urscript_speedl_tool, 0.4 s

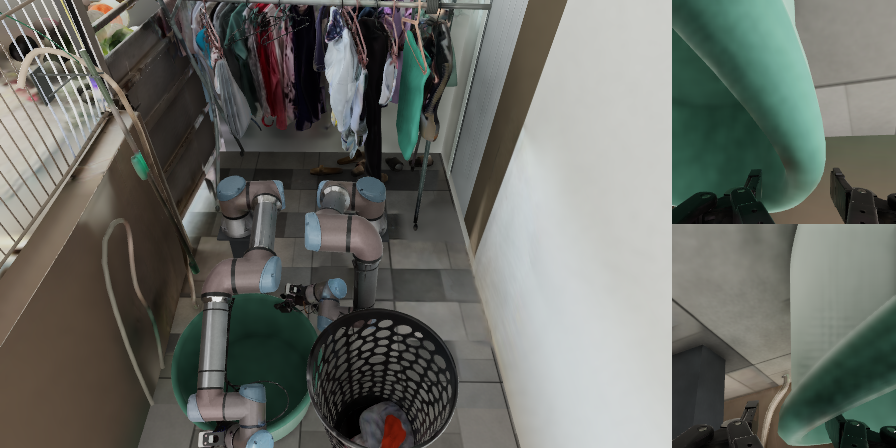R -231 1469 1023, -79 58 21, -36 -15 -92, 57. L -423 1471 529, -70 61 38, -36 16 -92, 58. Camera 1696, 0 71 71, 100 0 0

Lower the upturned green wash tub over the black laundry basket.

speedl(in_tool([0.008, 0.000, 0.007, 0.00, 0.00, 0.00]), a=5) # right
rq_move(90) # right
speedl(in_tool([0.008, 0.002, 0.006, 0.00, 0.00, 0.00]), a=5) # left
rq_move(88) # left
